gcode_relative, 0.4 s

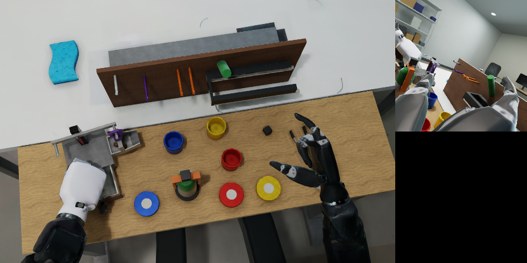R 399 -140 205, 38 89 24, 77 -45 45, 92, tips 6 75 176, 8 181 181, -6 95 121, -25 98 124, -43 98 120. L 404 282 38, 16 27 -95, 85 -52 -1, 27, tips 4 115 163, 5 167 168, 14 112 108, 34 115 106, 51 120 104. Camera 182 60 1021, 31 -4 -95, -13 -99 0

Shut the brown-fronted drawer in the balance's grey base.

T2 G91 G1 X-14.8 Y-4.4 Z37.3 A2.1 B-2.7 C-4.0 S40.4
T2 M100 (thumb) 0.0 -1.6 0.5
T2 M100 (index) -0.1 4.4 0.2
